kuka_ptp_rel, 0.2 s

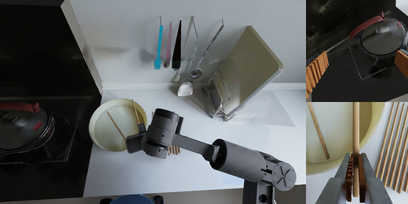R joints -124 -81 79 -86 85 57, 400 -94 134, 42 11 -90, 26 -97 0, 5. L joints -113 14 -107 -110 118 -6, 280 491 409, 77 -2 -64, -34 -86 -38, 68. Camera 202 -100 713, 54 -7 -84, -5 -100 5

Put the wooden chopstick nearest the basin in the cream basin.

R: PTP_REL {A1 -1.89, A2 -3.46, A3 -6.94, A4 1.08, A5 -3.33, A6 -12.32}
R: GRIP(0.0)
L: GRIP(67.3)
